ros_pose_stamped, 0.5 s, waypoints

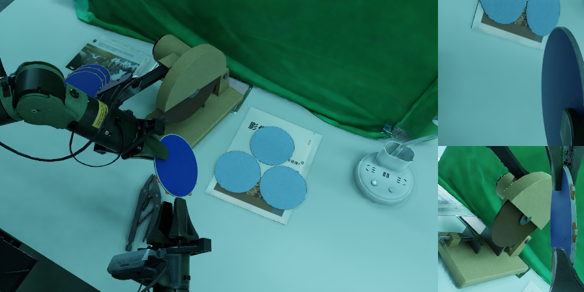R 237 -102 241, 85 52 6, 40 -71 58, 25. L 299 -36 281, 31 -50 -81, 35 -73 58, 3. Camera 106 -265 829, 41 23 -88, 50 -87 1
right_pose: {position: {x: 0.2374, y: -0.1017, z: 0.2409}, orientation: {x: 0.573, y: 0.379, z: 0.726, w: 0.025}}
right_gripper: {position: 0.0247}
left_pose: {position: {x: 0.2990, y: -0.0361, z: 0.2809}, orientation: {x: 0.926, y: 0.220, z: 0.096, w: 0.291}}
left_gripper: {position: 0.0029}

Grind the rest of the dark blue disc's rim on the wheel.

right_pose: {position: {x: 0.2324, y: -0.1067, z: 0.2360}, orientation: {x: 0.575, y: 0.386, z: 0.720, w: 0.030}}
right_gripper: {position: 0.0257}
left_pose: {position: {x: 0.3011, y: -0.0378, z: 0.2813}, orientation: {x: 0.911, y: -0.270, z: 0.241, w: 0.199}}
left_gripper: {position: 0.0000}
